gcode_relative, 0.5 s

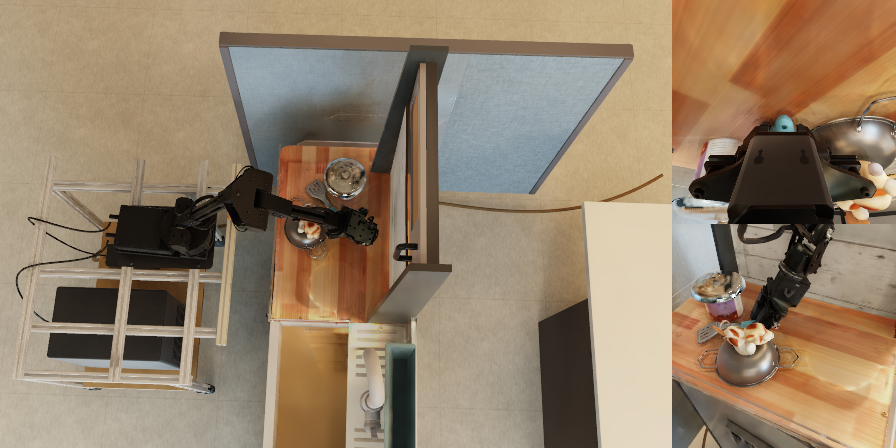R 307 68 17, -36 39 -85, -74 -67 1, 19. Camera 333 -344 1420, -2 28 -96, 100 10 0

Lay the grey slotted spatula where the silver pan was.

G91 G1 X0.1 Y-0.4 Z0.6 A0.0 B0.0 C-0.4 S0.0
